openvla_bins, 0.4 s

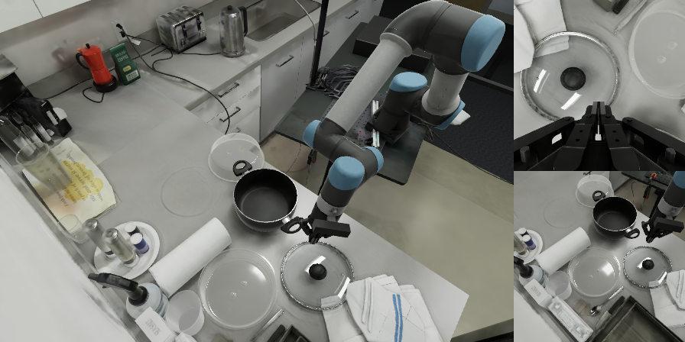R 172 204 900, -15 72 68, -99 -16 -5, 1. Camera 1048, 0 -61 -79

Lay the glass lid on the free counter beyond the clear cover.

143 159 143 119 170 166 162
